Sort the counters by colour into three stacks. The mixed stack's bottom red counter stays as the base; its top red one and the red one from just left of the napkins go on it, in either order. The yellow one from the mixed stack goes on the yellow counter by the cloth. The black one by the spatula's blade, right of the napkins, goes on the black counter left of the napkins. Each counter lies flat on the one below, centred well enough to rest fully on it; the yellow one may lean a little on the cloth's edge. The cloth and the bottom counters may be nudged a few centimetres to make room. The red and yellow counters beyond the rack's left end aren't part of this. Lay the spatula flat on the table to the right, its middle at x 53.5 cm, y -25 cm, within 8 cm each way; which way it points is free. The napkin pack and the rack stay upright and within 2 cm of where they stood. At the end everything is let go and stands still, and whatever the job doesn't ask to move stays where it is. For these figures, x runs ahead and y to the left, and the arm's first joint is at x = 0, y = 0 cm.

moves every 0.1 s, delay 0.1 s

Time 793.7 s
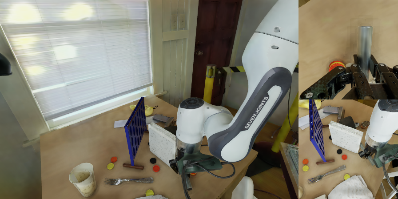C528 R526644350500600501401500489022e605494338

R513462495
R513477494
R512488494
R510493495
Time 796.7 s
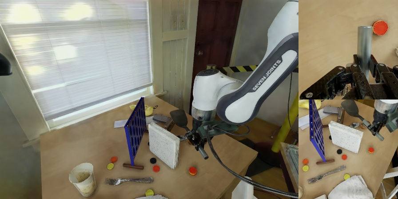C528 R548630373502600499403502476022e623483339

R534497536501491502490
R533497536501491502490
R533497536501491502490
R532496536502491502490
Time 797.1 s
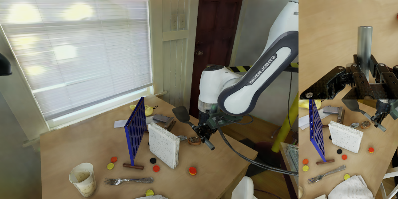C528 R558631384502600499405502468022e627483342

R532496536502491502490
R532497535502491502490
R529507533501491502490
R527516531501492502490
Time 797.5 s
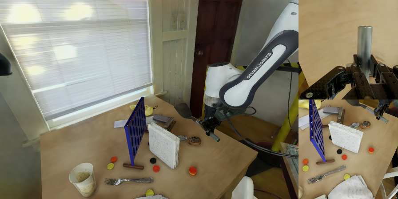C528 R567631396502600499409501459022e629483344

R523523527501493501490
R514531518501495501490
R506535511501497501490
R499534506
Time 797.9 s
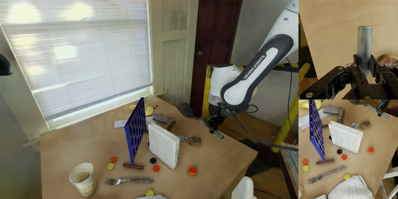C528 R574636403501600499411500454022e629484348

R497530504
R496524505
R495519505
R494515506
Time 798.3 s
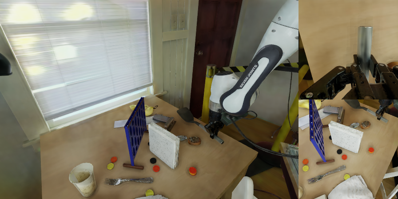C528 R576644403501600499412500453022e624487353

R494513506
R494513506
R494513505
R494513505
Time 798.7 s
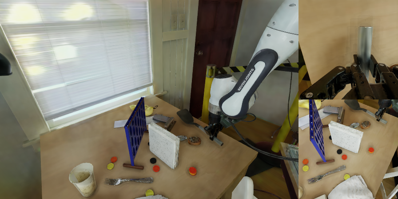C528 R576647403501600499412500453022e622489355

R494511505
R495508505
R495505505
R495504505
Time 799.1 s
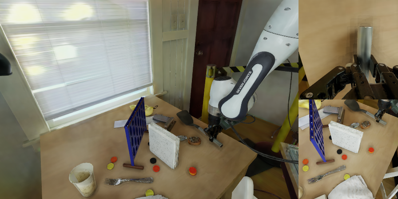C528 R575649403501600499412501453022e620491356

R495503505
R495503505
R496503504
R497503502
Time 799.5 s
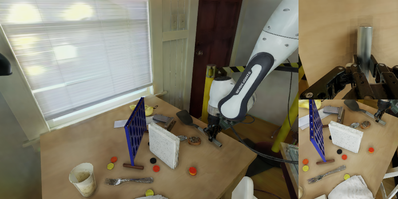C528 R575649404500600500412500453022e620491357

R499502501
hold
hold
hold
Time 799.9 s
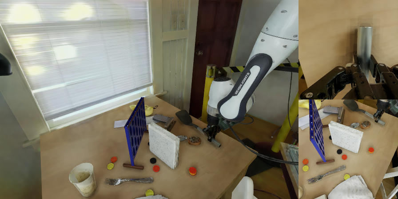C528 R574650404500600500412500453022e619492357

hold
R501500499500500500521
R501500499500500500521
R501500499500500500521
R501500499500500500515
